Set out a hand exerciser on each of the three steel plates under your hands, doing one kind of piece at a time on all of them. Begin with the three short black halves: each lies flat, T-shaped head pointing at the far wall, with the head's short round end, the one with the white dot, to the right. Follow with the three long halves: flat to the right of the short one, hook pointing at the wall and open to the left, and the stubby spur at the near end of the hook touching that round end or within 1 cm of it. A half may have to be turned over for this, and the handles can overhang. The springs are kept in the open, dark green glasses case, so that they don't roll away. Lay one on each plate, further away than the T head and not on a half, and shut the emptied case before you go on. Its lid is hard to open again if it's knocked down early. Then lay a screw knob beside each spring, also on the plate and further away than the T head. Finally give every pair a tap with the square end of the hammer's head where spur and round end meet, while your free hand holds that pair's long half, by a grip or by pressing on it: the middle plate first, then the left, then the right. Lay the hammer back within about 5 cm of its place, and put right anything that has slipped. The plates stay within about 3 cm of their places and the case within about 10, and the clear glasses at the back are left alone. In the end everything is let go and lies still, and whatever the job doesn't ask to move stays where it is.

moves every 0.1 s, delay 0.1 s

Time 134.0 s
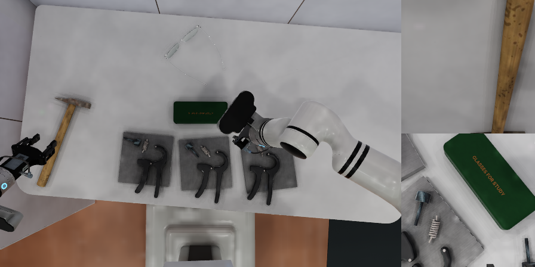C586 R528700268484598507558503581035e582600234 L393697261522577560406500534042e387610165

R516501504500498498500 L498502499
R515501504500498498500
R515501504500499498500
R512501503
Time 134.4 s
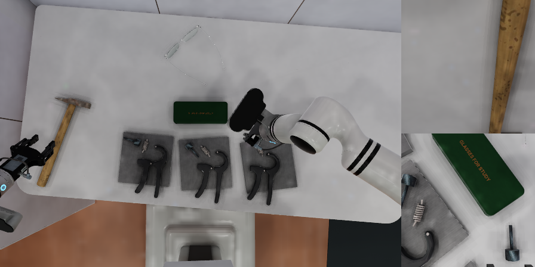C586 R533700270486599507556501583035e584599234 L392698261522577560406500534042e387611164

R510501502500499499500
R507500501
R506500501
R507501501500499499500
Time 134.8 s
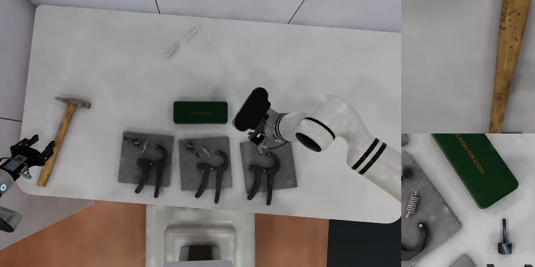C586 R536700270487599507555501584035e585599233 L392698261522577560406500534042e387611164

R508501502
R508500502
R506500501
R503500500
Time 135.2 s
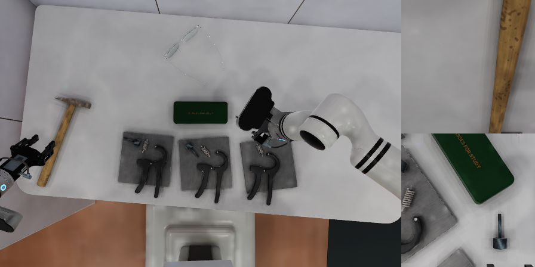C586 R538700271488599507554500584035e586599233 L392698261522577560406501534042e387611164

hold
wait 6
R498504502
R495508503
R490515505
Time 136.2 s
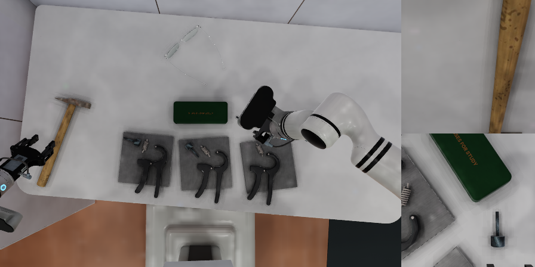C586 R538702271488599507555501584035e584600233 L392698261522577560406501534042e387611164

R486519507501498500500
R486521507
R486520506
R491519504
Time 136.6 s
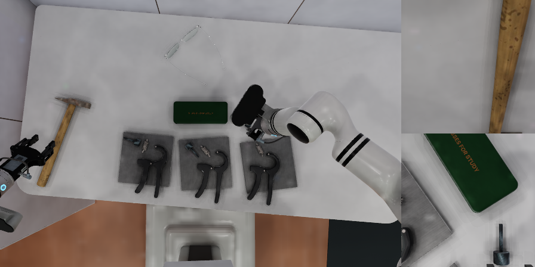C586 R535710274488599507554500584035e579605234 L392698261522577560406501534042e387611164

R493518501
R497514500
R498510499
R499506500500500500490
